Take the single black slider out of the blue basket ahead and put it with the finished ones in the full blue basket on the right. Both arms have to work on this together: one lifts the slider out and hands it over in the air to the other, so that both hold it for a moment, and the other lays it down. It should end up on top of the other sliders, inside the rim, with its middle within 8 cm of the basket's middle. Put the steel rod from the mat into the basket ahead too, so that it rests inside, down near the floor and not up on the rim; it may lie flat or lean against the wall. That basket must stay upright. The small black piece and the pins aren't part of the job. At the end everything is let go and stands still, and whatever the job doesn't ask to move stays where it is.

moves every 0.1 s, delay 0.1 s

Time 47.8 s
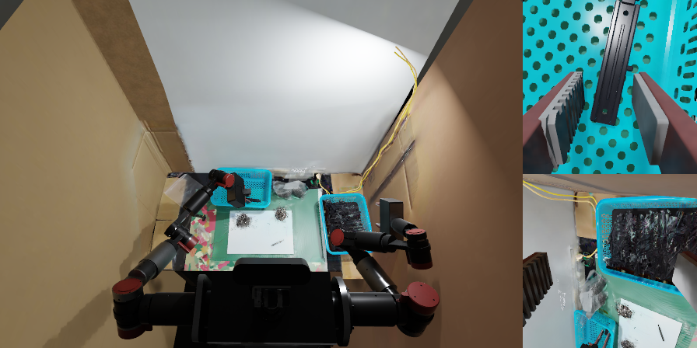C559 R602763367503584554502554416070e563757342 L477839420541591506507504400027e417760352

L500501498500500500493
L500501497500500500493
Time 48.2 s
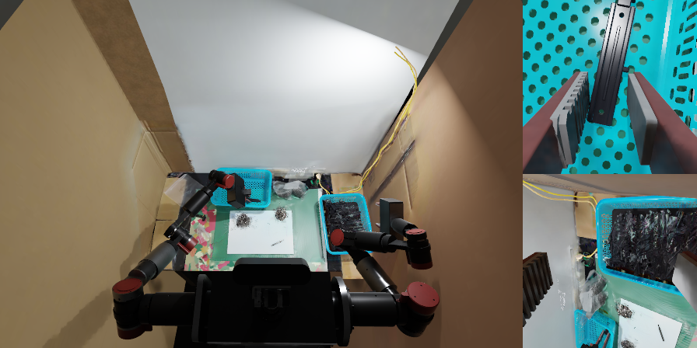C559 R602763367503584554502554416070e563757342 L477839419541591506507504400019e416761351

L500500500500500500495
hold
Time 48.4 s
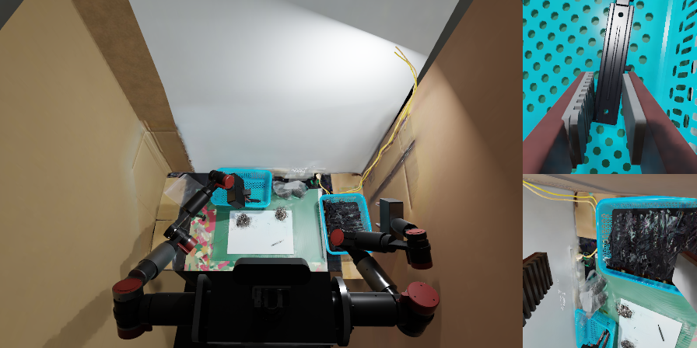C559 R602763367503584554502554416070e563757342 L477839419541591506507504400016e416761351

hold
hold
L500500500500500500490
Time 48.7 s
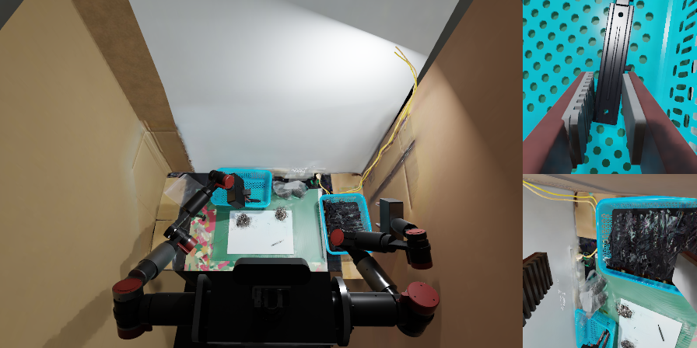C559 R602763367503584554502554416070e563757342 L477839419541591506507504400016e416761351

hold
L500498500500500500494
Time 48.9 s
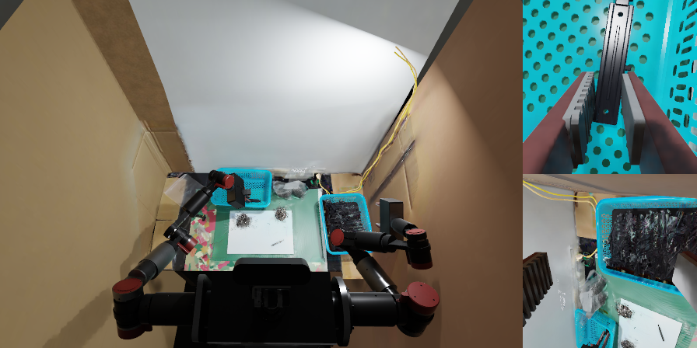C559 R602763367503584554502554416070e563757342 L477839419541591506507504400015e416761351

L500497500500500500494
L500496500500500500494
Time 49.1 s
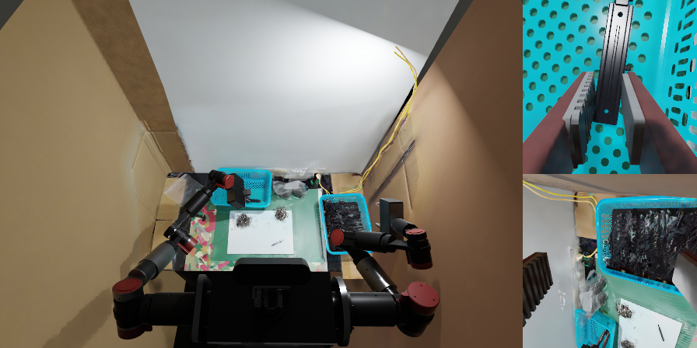C559 R602763367503584554502554416070e563757342 L477839419541591506507504400015e416761351

L500494500
L500496500
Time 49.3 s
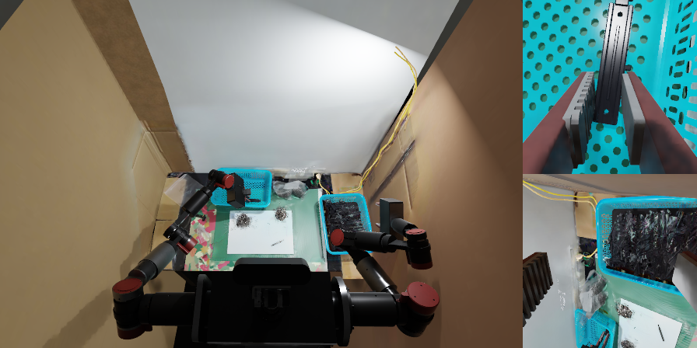C559 R602763367503584554502554416070e563757342 L477838419541591506507504400015e416761351

hold
hold
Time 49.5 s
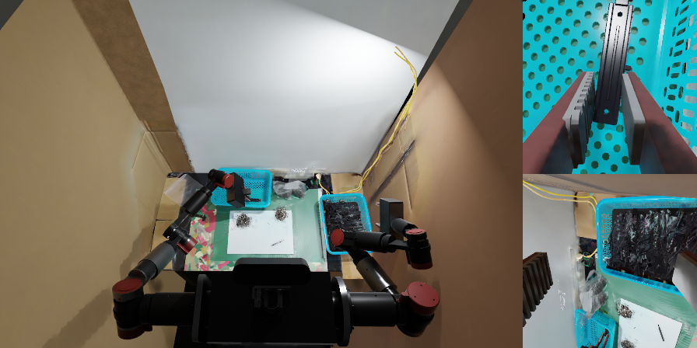C559 R602763367503584554502554416070e563757342 L477837419541591506507504400015e415761351

hold
R492501511498503501466 L500492499
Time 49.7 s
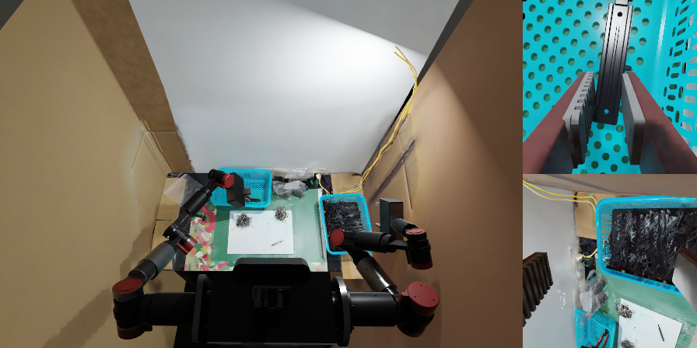C559 R602763367503584554502554416070e563757342 L477837419541591506507504400015e415761351

R483502521496507503466 L500484499
R467508532493505505475 L501471500
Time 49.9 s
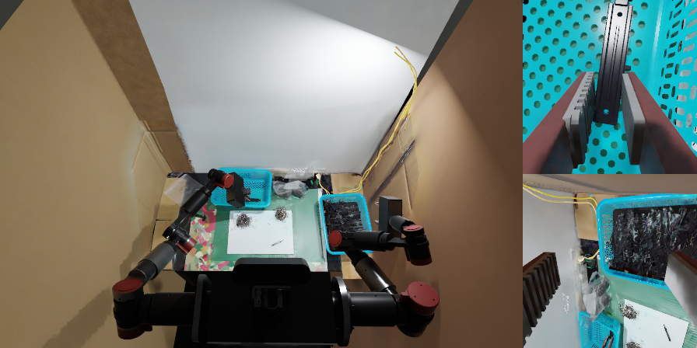C559 R600763370504585553496553415055e560757340 L477835419541591506507503400015e414761351

R457514541492504507487 L503461500
R452521540491500507495 L514457497
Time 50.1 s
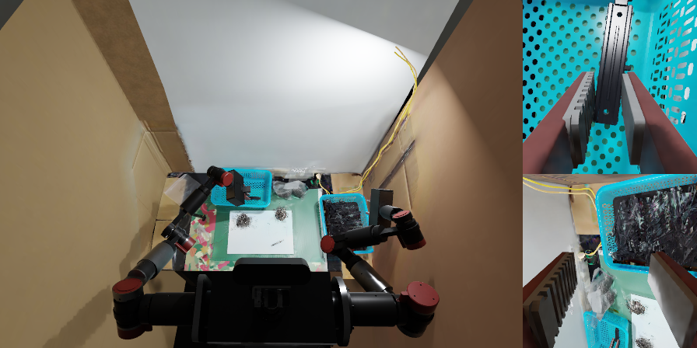C559 R593765378502588548490548413041e553756336 L477828418541591506507503400015e414760352

R450525536491498507500e491505488 L524456494501499500490
R450530531491496508500e500509492 L537466491503497500490
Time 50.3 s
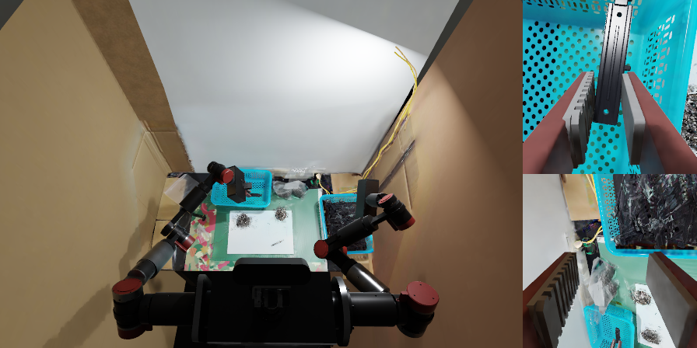C559 R582769387497591542487541410039e548756332 L481819418541591506508503400015e414759352

R452534527492493508500 L545478488504496501490
R452536523492492508500 L550487486504496500490
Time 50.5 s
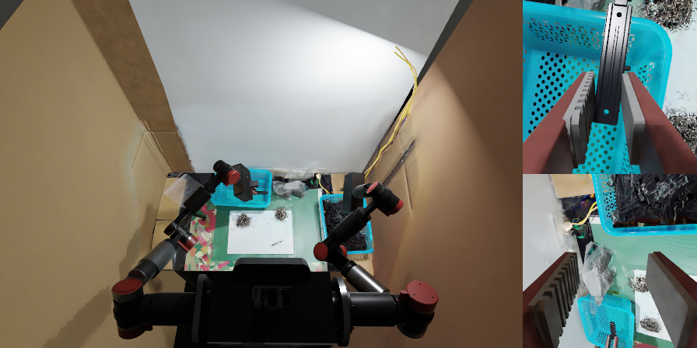C559 R572776393490593536488535407038e547757330 L489812416540591510511506401015e418758352

R450538521491491508500 L552492487504496500490
R451540519491489507500e510506505 L553496485504496500490
